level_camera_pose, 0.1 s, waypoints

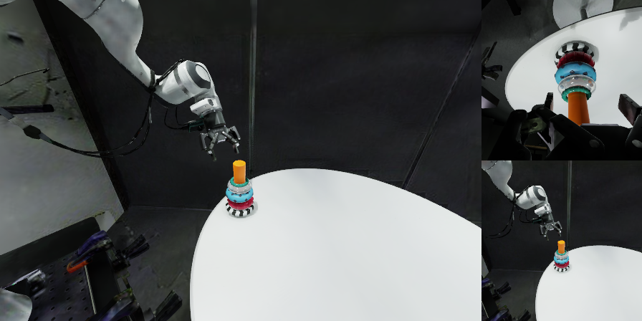R -55 298 574, 32 82 -47, 83 -1 55, 88. Camera 473, -1 48 88, 100 1 0
R486575394532582453583499555088

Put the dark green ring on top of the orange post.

done
